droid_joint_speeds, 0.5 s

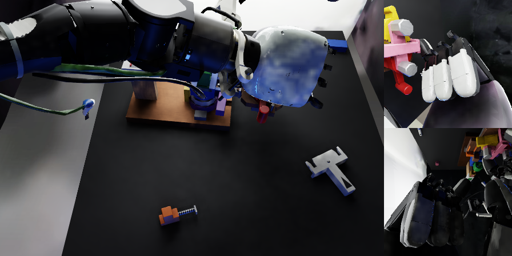R joints 8 -83 119 44 -58 -99, 537 -143 201, -55 62 -56, -83 -50 27, 21, tips 40 95 67, 43 49 71, 23 74 4, 38 72 -10, 49 71 -26. L joints 16 -85 82 109 -37 29, 477 -76 99, 27 -5 -96, -26 -96 -3, 57, tips 32 -113 77, 33 -30 79, 17 -76 7, 31 -76 -4, 42 -80 -24. Camera 138 46 463, 56 0 -83, -4 -100 -3

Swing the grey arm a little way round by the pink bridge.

[0.00, 0.00, 0.00, 0.00, 0.00, 0.00, 0.73, 0.000, 0.000, 0.000, 0.000, 0.000, 0.000, 0.000, 0.000, 0.000, 0.000, 0.000, 0.000, 0.000, 0.000, 0.000, -0.01, 0.01, 0.09, 0.00, -0.33, 0.11, 0.86, 0.000, 0.000, 0.000, 0.000, 0.000, 0.000, 0.000, 0.000, 0.000, 0.000, 0.000, 0.000, 0.000, 0.000, 0.000]
